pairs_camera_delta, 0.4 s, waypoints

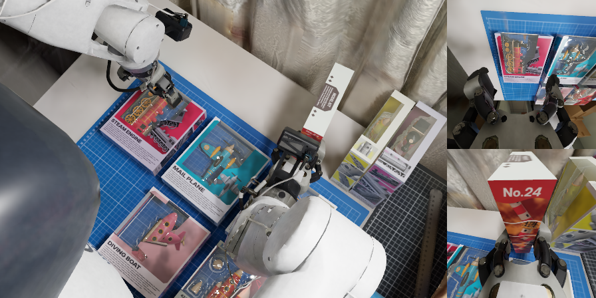R 168 -17 1029, 44 -74 51, 89 44 -13, 41. L -140 -125 1054, 6 26 96, 80 56 -20, 105. Camera 1092, 0 -33 -94

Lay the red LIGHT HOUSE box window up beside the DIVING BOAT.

R: position x=-39 y=+48 z=-62 rotation rx=-7.0 ry=-15.0 rz=-17.1 grip=-7 | L: position x=+0 y=+0 z=+0 rotation rx=-0.1 ry=+0.0 rz=+0.1 grip=+1
